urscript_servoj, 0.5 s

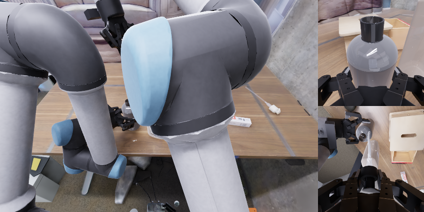R joints -152 -49 30 -44 -96 -27, 505 138 356, -35 -30 -89, 81 -57 -13, 29. L joints -194 -47 147 -251 -117 15, 451 156 80, 64 -64 -43, -71 -71 -1, 65. Camera 5 22 601, 69 1 -72, 0 -100 -1
servoj([-2.6555, -0.8567, 0.5235, -0.7696, -1.6734, -0.4774]) # right
rq_move(169) # right
servoj([-3.3876, -0.8266, 2.5713, -4.3764, -2.0479, 0.2574]) # left
rq_move(60) # left

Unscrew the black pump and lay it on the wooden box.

servoj([-2.8503, -0.9432, 0.9340, -1.1942, -1.3468, -0.8925]) # right
rq_move(254) # right
rq_move(180) # left
